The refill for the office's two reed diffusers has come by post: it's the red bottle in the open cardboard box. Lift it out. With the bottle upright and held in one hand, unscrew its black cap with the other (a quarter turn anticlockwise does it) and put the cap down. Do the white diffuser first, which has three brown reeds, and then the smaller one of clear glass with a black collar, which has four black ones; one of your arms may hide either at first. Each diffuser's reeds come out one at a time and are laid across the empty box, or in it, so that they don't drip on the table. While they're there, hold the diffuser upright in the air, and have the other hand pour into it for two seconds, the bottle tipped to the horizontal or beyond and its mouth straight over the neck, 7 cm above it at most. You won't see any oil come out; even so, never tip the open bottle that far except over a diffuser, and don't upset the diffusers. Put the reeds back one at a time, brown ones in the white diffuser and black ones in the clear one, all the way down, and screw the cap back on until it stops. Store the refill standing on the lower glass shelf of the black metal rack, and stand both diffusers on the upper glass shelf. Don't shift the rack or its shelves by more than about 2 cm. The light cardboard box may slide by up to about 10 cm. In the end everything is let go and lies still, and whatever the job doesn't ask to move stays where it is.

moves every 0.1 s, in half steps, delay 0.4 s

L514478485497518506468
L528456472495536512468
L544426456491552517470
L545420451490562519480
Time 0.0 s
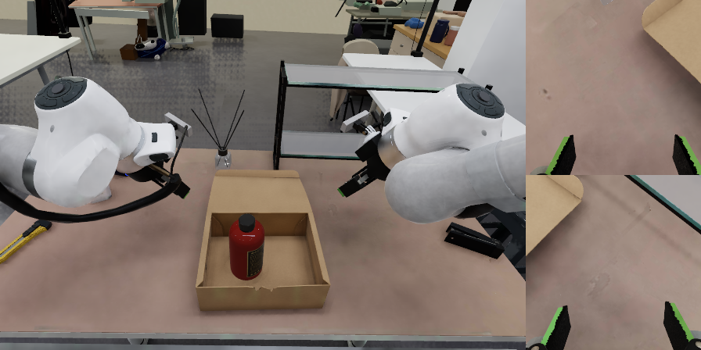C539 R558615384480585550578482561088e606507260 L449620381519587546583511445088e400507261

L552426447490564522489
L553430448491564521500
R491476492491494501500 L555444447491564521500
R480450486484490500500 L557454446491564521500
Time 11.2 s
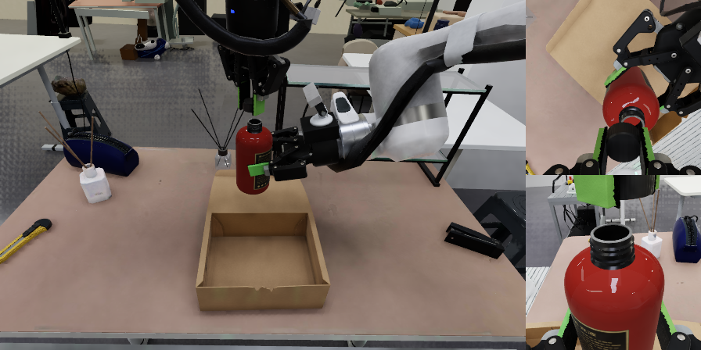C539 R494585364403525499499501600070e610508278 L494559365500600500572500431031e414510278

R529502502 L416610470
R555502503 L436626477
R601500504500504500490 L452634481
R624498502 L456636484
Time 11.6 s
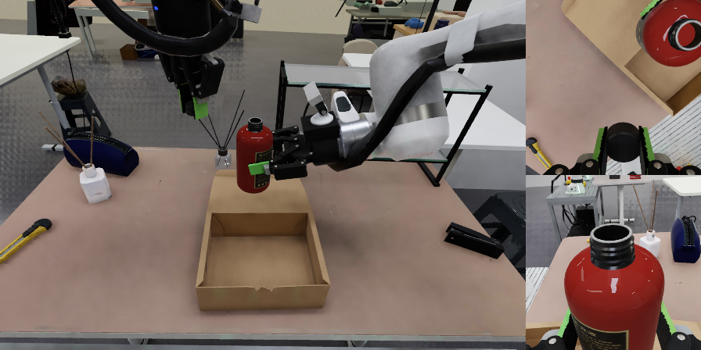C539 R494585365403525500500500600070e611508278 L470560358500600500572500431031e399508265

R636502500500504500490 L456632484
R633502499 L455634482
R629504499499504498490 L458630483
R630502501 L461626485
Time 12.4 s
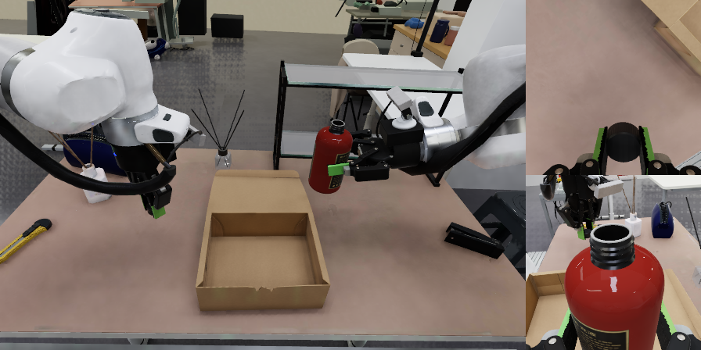C539 R536586368403525505506500600070e634512266 L447613351500600500572499431031e389509255

R551500501 L501558497
R536500498 L502540499
R517498497 L502522496
R504500500 L501520495
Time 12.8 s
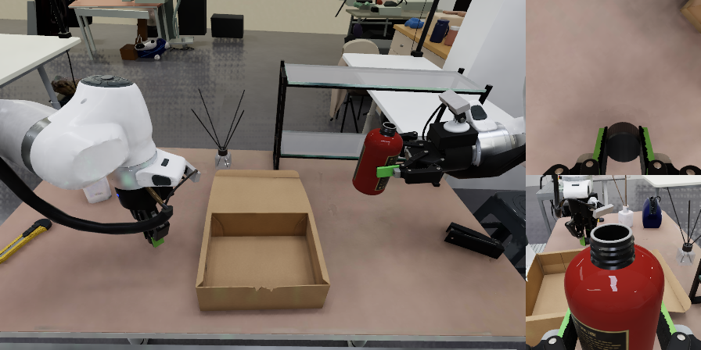C539 R559587368403525508508500600070e640514258 L444633350500600500572500431031e393508261

L501514495
R500500500 L500500500
R500500500 L500500500
hold
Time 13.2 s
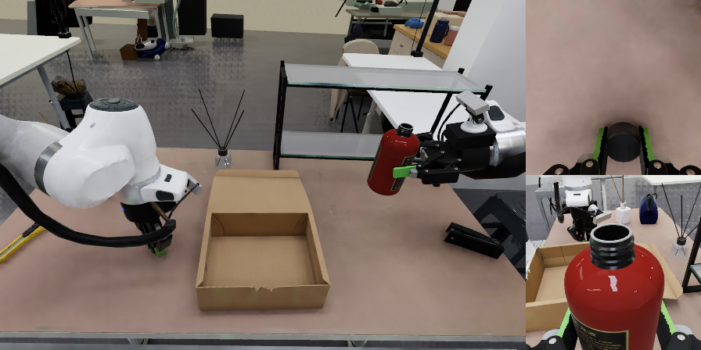C539 R565587369404525508508500600070e641515257 L444640351500600500572500431031e397508266

L500502496
L501502495
L501502495
L501502497
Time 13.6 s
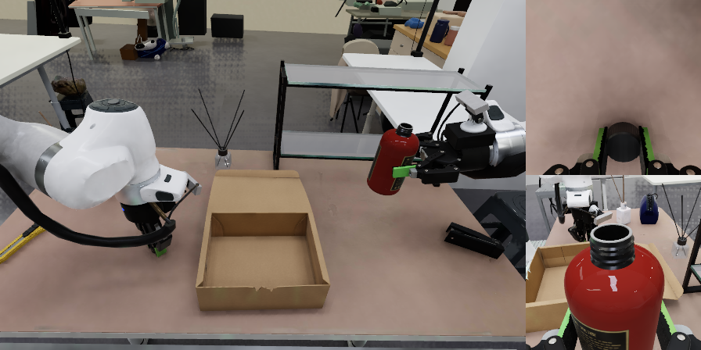C539 R565587369404525508508500600070e641515257 L444641351500600500572500431031e397508267

hold
hold
hold
L500500500501500502520
L500500500501500502520
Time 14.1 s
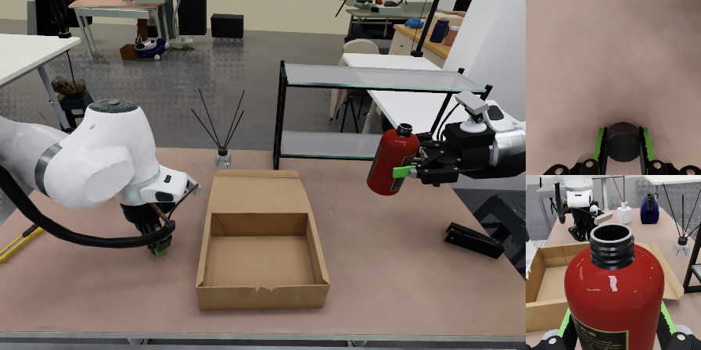C539 R565587369404526508508500600070e641515257 L444641351500600500572500431031e397508267

L500500500501500502520
L500500500500500500512
hold
hold
hold
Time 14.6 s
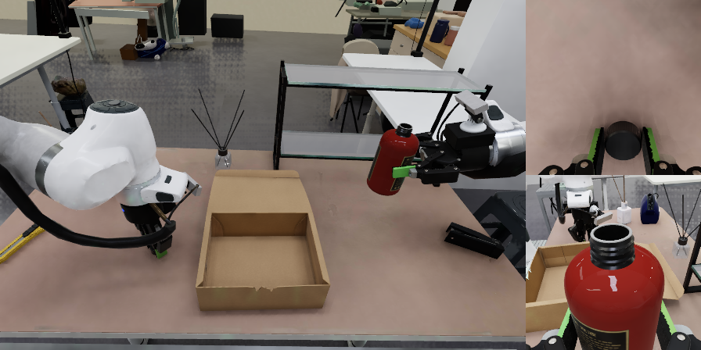C539 R565587369404526508508500600070e641515257 L444641351500600500572500431042e397508267

hold
hold
hold
hold
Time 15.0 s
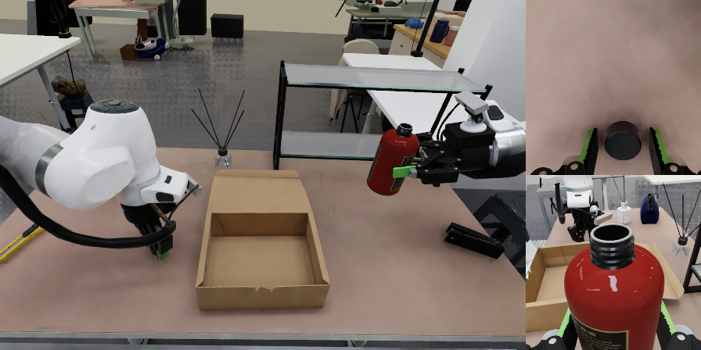C539 R565587369404526508508500600070e641515257 L444641351500600500572500431050e397508266

hold
L500468500
L500438500
L496394516508486507474
L490380531515472514474
L489396553526458524477
L488420563530448529487
L484440565536444526500
L483440558537444520500
